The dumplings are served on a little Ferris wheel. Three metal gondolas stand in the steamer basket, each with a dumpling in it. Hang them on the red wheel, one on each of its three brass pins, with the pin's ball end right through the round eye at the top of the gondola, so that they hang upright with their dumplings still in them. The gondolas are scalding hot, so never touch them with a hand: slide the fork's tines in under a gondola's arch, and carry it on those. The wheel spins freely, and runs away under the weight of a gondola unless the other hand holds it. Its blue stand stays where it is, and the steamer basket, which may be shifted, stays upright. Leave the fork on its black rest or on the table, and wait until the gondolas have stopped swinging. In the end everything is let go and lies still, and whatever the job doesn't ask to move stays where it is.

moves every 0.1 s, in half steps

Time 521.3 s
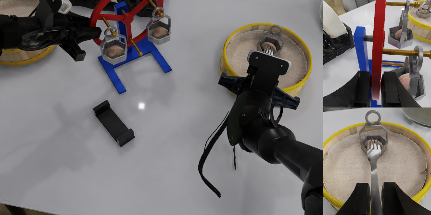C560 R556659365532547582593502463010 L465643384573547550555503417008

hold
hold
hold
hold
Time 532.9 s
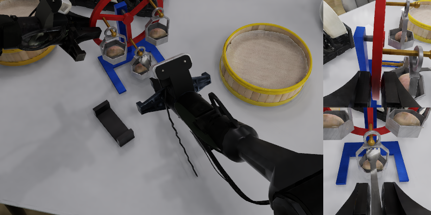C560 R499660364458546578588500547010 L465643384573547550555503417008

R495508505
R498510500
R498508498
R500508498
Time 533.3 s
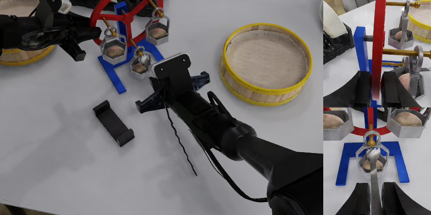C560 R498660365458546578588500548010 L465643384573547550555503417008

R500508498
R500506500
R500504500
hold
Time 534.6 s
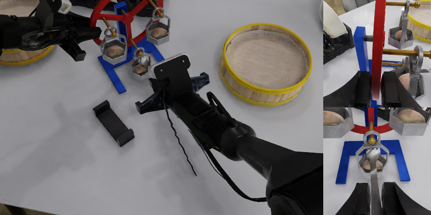C560 R498661365458547578588500548010 L465643384573547550555503417008

hold
hold
hold
hold
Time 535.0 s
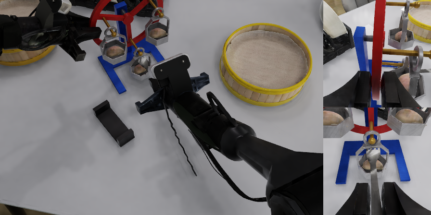C560 R498661365458547578588500548010 L465643384573547550555503417008

hold
hold
hold
hold
hold
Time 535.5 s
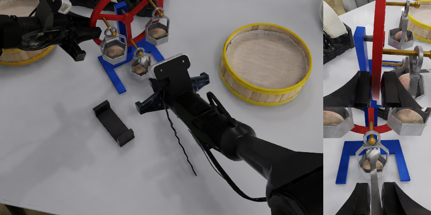C560 R498661365458547578588500548010 L465643384573547550555503417008

hold
hold
hold
hold
hold
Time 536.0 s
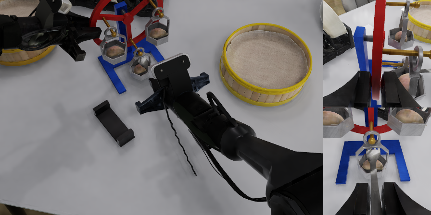C560 R498661365458547578588500548010 L465643384573547550555503417008

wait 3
R494504503502506502491
R489506506503510504491
R485510506505512503491
R487512510507512503491
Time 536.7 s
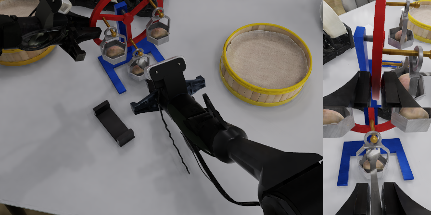C560 R496663365461546580590502543010 L465643384573547550555503417008

R493514509506508501491
R499522506504504499491
R508520489
R514514473
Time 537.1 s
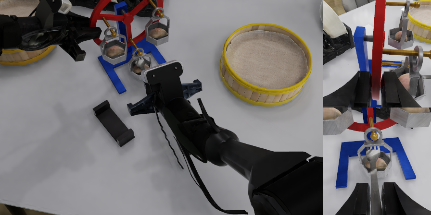C560 R496666365463544582591502541010 L465643384573547550555503417008

R523512444
R530506422
R476492425509486503491
R421484436513476508491
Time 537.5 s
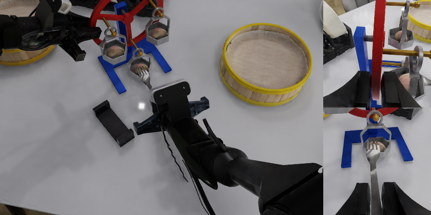C560 R496666355461543581590502543010 L465643384573547550555503417008

R382482446518470509491
R370482448518468509491
R395506462513474508491
R419526472511478506491
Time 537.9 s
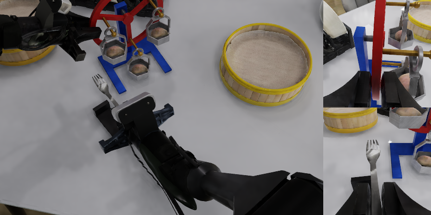C560 R478663347447534577583503556010 L465643384573547550555503417008

R455536485507488503491
R483538495504494501491
R496522499
R498508500
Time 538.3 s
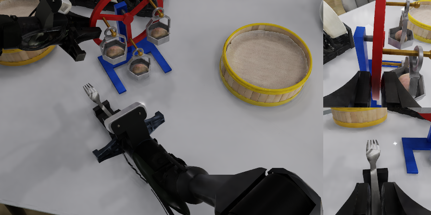C560 R473669346443533575580503560010 L465643384573547550555503417008

hold
hold
hold
hold
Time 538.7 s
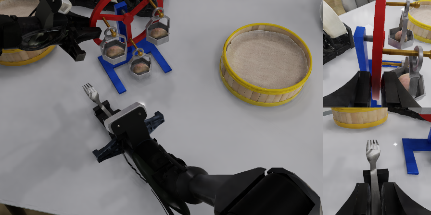C560 R473669346442532575580503560010 L465643384573547550555503417008

hold
hold
hold
hold
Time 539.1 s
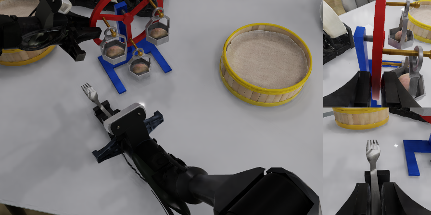C560 R472669345442531575580502561010 L465643384573547550555503417008

R502502502
hold
hold
R504508501 L500500500500500500514
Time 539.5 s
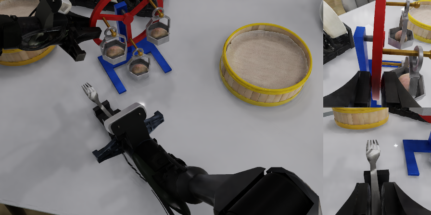C560 R472669346442531575580502560010 L465643384573547550555503417012

R504516501502502500491 L500500500500500500515
R502520502 L489494494502498500508
R502524500 L480488489502496500500
R502516500 L463482482504492501500
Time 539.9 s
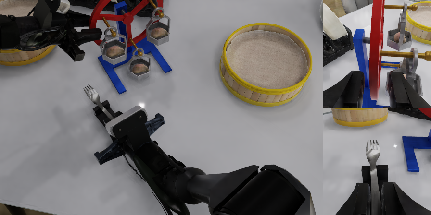C560 R473672346442531576580502560010 L464641383573546551556504417022

R502508500 L450480476504488501500
L459488482502490502500
L461490484500492502500
L465494481500492502500
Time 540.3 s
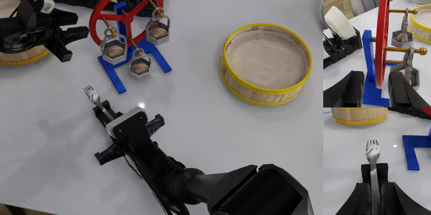C560 R473673346442530576580502560010 L458636380570545556560507420022

L464496479500492502500
L469500481500492502500
L473502486498494502500
L478506491
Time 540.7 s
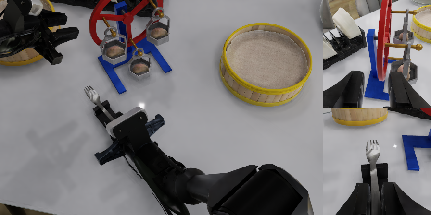C560 R473673346442530576580502560010 L454633377567544559562510422022

L481508493496496501500
L480512491496496501500
L480512489496496501500
L480512489
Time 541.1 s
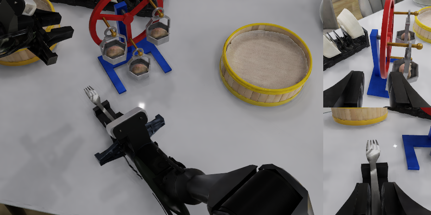C560 R473673346442531576580502560010 L451631376566544561564511424022

L482512491496496501500
L489514494
L493516495
L494518499
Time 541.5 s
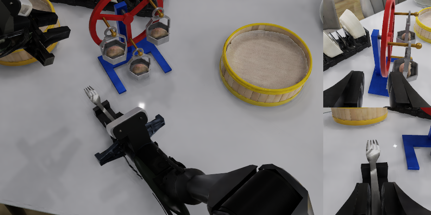C560 R473673346442531576580502560010 L451630375565543562565511424022

L494520499
L494520499
L494520499
L494518501
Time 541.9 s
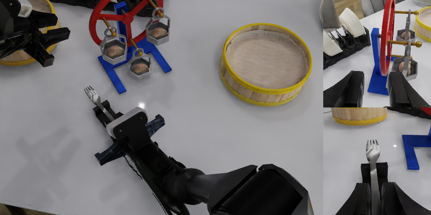C560 R473673346442531576580502560010 L450631374565544562565510425022

L496514501
L498512500
L498510500
L498506502
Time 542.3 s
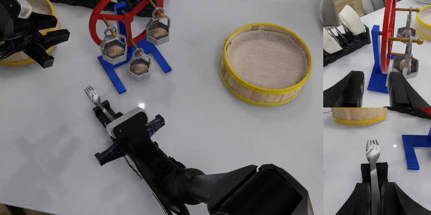C560 R473673346442531576580502560010 L450633375565544562565509425022

hold
hold
hold
hold
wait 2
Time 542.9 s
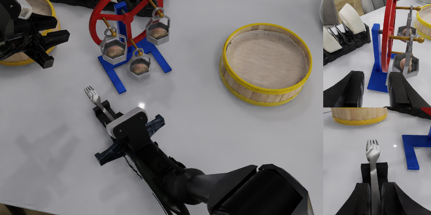C560 R473673346442531576580502560010 L450633375565545562565509425022

R500500500500500500523
R500498500500500500523
R500500500500500500516
hold
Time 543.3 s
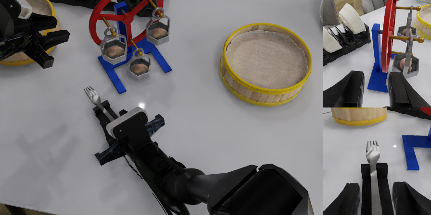C560 R473673346442530576580502560031 L450633375565545562565509425022

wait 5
R500490498
R500480498
R501454496
R505434491502498502500
